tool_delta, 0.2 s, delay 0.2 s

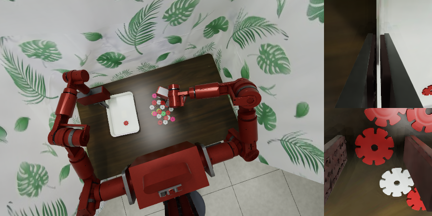R 58 906 176, 0 100 0, -93 0 36, 43. L -345 890 135, 23 93 -30, 96 -16 22, 2. Camera 926, 1 99 14, 100 -1 0

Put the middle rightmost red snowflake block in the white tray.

R502501503500500500499 L500500500500500500498
